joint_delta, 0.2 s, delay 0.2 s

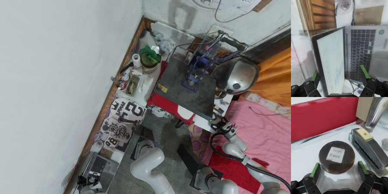R joints 105 -80 -125 -145 -24 191 -83, 509 -143 1, 44 77 -46, 87 -50 0, 91. L joints 58 -78 75 -146 72 117 94, -317 663 214, -2 42 -91, -3 -91 -42, 91. Camera 377 489 1319, 3 2 -100, 41 -91 0

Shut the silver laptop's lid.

R440532513457493465503500 L607494486445458431562500
